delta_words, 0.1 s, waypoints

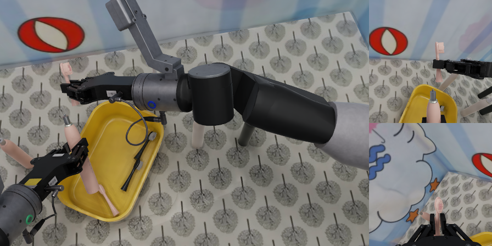R -193 599 310, -90 37 21, 41 62 66, 9. L -191 653 223, 29 58 76, 92 -38 -6, 24. Camera 837, 0 93 38, 100 0 0

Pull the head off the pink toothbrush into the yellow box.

R right 4 down 11 near 3 tipnear 2 cw 1 tipright 3 close 9 L left 19 down 1 near 12 ccw 1 close 24
